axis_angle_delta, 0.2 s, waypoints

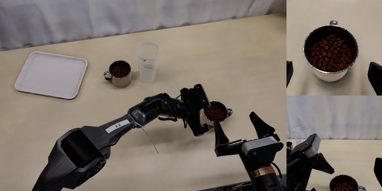R 186 -285 226, 99 6 -13, 6 -100 0, 100. L 273 -257 87, 5 -77 -64, -100 -7 0, 99. Camera -2 -4 819, 45 -7 -89, -15 -99 0

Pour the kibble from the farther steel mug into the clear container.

left position: 0.2 -2.7 -2.3; rotation: 0.91 0.30 0.30 0.7
